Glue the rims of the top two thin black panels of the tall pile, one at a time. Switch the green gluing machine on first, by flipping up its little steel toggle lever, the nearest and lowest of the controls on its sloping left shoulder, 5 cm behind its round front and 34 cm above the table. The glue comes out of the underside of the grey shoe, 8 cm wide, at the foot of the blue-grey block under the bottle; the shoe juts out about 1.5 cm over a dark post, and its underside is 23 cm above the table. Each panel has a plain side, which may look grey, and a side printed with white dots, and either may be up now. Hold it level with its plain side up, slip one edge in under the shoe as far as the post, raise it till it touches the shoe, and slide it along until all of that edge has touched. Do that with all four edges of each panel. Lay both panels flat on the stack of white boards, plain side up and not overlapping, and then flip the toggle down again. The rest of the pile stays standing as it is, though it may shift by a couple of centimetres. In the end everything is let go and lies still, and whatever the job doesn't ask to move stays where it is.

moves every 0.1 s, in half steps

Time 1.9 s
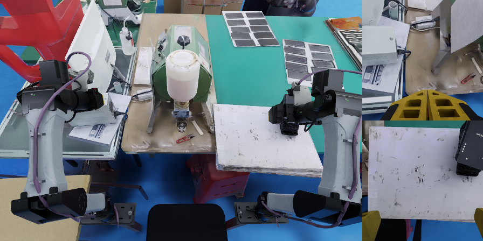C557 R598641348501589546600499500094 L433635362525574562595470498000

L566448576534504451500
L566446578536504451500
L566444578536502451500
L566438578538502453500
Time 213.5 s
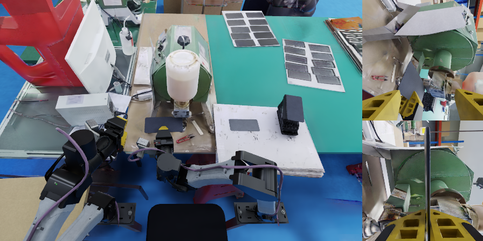C557 R487659348493497600499400497001 L456641337538532587520405526056

R508508505
R510508505
R510508505
R510508505
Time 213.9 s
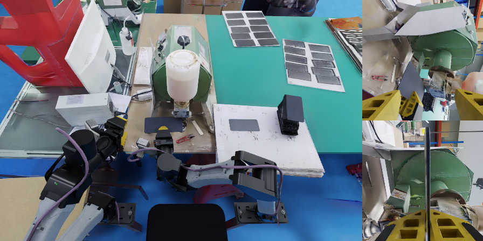C557 R487659348492497600499400497001 L456641337538532587520405526056

R510508505
R510508503
R510508503
R508508503
R508508503
R508506503
R508506501
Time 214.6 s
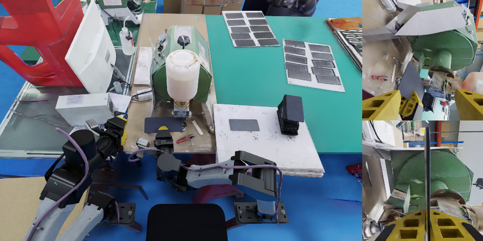C557 R487659348492497600499400497001 L456641337538532587520405526056

R506506500
R506506499
R504506500
R504504500
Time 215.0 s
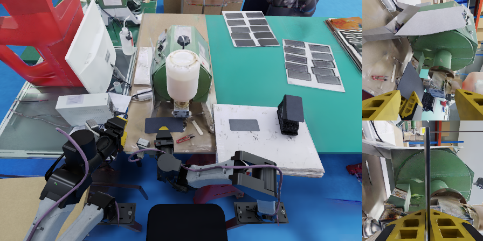C557 R487659348493497600498400497001 L456641337538532587520405526056

hold
hold
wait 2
R500504500501500492500
R500508500501500486500
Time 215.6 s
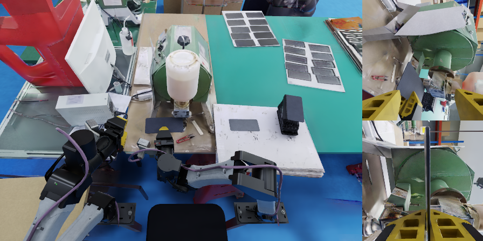C557 R487660348493497600497400497001 L456641337538532587520405526056

R500502500501500486500
R498496500501500490500
R498490500
R498484500
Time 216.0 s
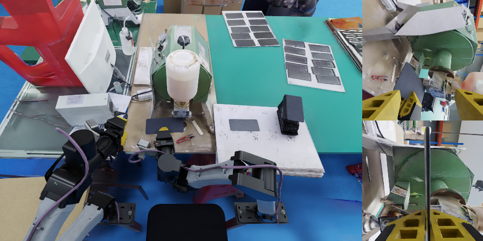C557 R487660348493498600492400497001 L456641337538532587520405526056

R498480500
R498474500
R498468502
R498462500
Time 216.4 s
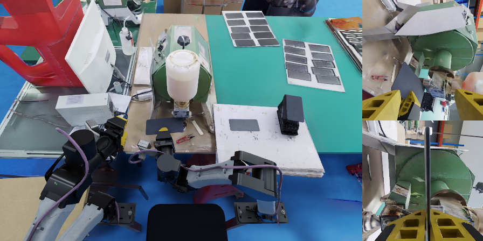C557 R487661348493499600488401498001 L456641337538532587520405526056

R498460500
R498458500501500506500
R500458502503500508500
R500460500503500508500
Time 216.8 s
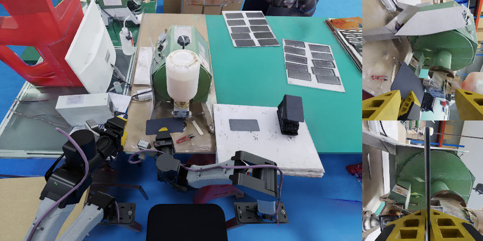C557 R487661348493499600487401498001 L456641337538532587520405526056

R500460500503500510500
R500460500503500510500
R500462500503500510500
R500500500500500500500
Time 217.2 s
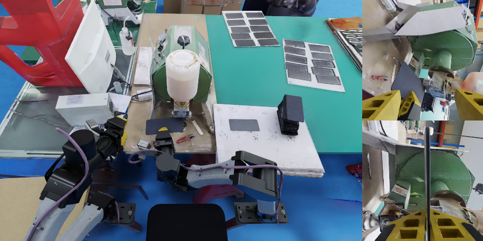C557 R487661348493499600487401498001 L456641337538532587520405526056

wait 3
R508496501502502502500
R516492501504504504500
R528490502503504506500
R538490501503504508500
R548488502503506508500
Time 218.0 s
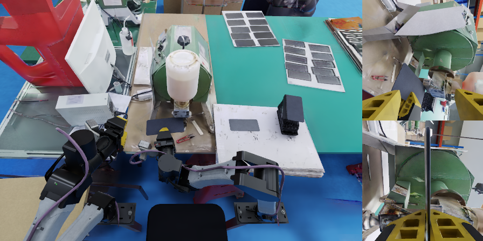C557 R488661348491498600488401497001 L456641337538532587520405526056

R554488504501510510500
R559486509501512510500
R563486511501514512500
R569488514501516510500
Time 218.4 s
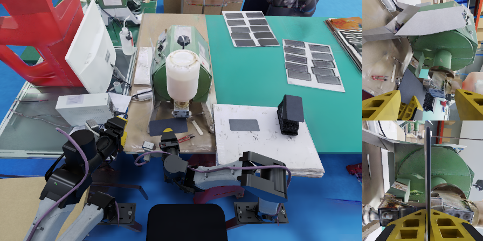C557 R492660347489498599491400497001 L456641337538532587520405526056

R571488514501518510500
R573488514501518510500
R573490514501518510500
R571490514501518510500
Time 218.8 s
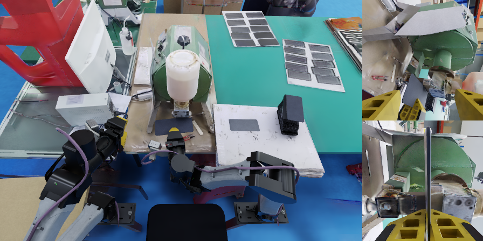C557 R498659347490499599494400498001 L456641337538532587520405526056

R567490516501516508500
R559492513501516508500
R549492512501514508500
R547494512501516508500
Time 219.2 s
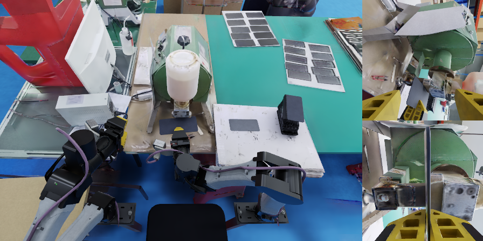C557 R501659347491499600495400498001 L456641337538532587520405526056

R551494512501516508500
R555494513501516508500
R553494512501514508500
R547494512501514508500
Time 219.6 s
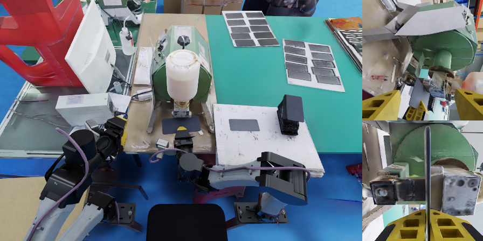C557 R504659348491499600496400498001 L456641337538532587520405526056

R539494511503514508500
R535494511503514506500
R535494511503514508500
R535494511503514508500
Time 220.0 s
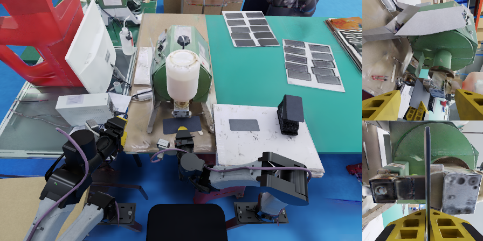C557 R505659348491499600495400498001 L456641337538532587520405526056

R533494511501514508500
R527494508501512508500
R516496503501508506500
R510496501501504506500
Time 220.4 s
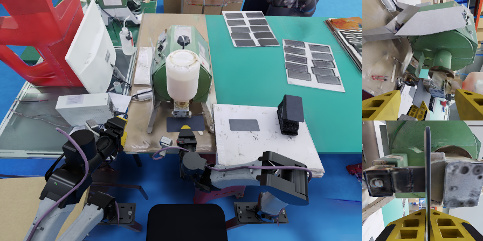C557 R508659349496498600496400498001 L456641337538532587520405526056

R506496500
R504496500
R502496500
R502496500
R501508490
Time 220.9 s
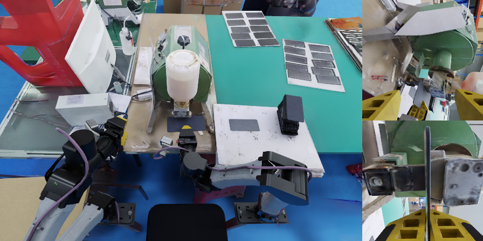C557 R509659349497498600497400498001 L456641337538532587520405526056

R502520480
R496524452500498506500
R486528423499490508500
R478526428500486506500
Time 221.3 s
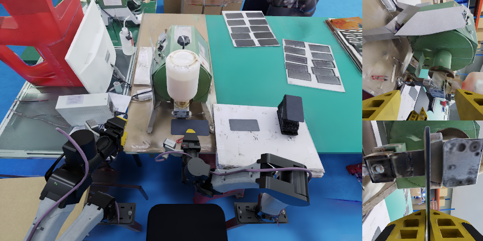C557 R512659343502496600505400496001 L456641337538532587520405526056

R475526438500470500500
R476532454501458488500
R473538458502444480500
R461536459504434478500
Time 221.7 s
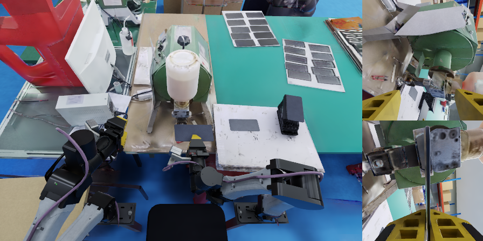C557 R516657338492494599512401495001 L456641337538532587520405526057

R449538458504424476500
R443544457504420474500
R441548457502418472500
R443554457503418468500
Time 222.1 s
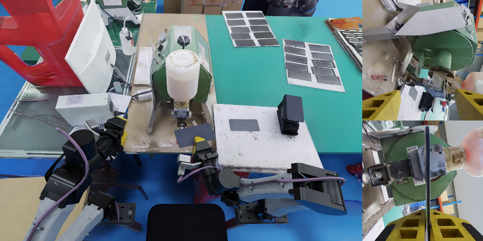C557 R517655335466487593516402492001 L456641337538532587520405526057

R441562457501420466500
R440568455501420464500
R437574457499422462500
R439578457497424462500
